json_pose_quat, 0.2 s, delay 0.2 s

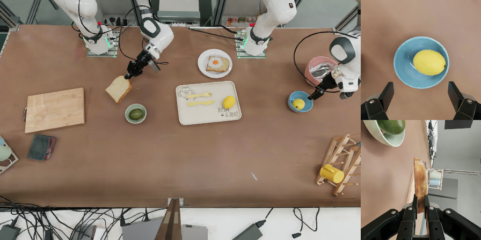R 333 -273 159, 67 -69 -29, 21 -20 96, 13. L 427 744 155, 0 -1 -100, 74 -67 0, 83. Camera 884 8 1035, -33 1 -95, 0 100 1
{"right": {"position": [0.333, -0.273, 0.159], "rotation": [0.554, 0.742, 0.308, 0.219], "gripper": 0.013}, "left": {"position": [0.427, 0.744, 0.155], "rotation": [0.003, 0.915, 0.404, -0.001], "gripper": 0.083}}

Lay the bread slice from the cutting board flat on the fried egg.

{"right": {"position": [0.300, -0.208, 0.161], "rotation": [0.523, 0.724, 0.365, 0.263], "gripper": 0.014}, "left": {"position": [0.428, 0.744, 0.155], "rotation": [0.003, 0.915, 0.403, -0.001]}}
